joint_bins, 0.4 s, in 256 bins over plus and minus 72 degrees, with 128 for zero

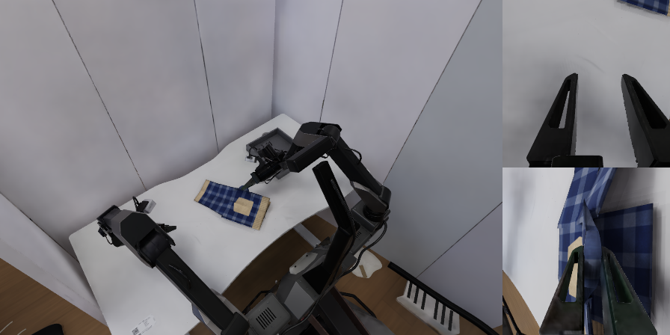R joints 24 132 -64 -31 36 27, 408 -32 71, 27 81 -53, 32 -59 -74, 12. L joints 16 135 -108 68 -50 71, 400 309 135, 8 -75 -65, -79 -45 43, 34. Camera -181 390 1019, 52 -41 -75, -63 -78 -2

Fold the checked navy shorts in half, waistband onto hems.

126 131 128 126 130 127 0 128 128 128 128 128 128 95
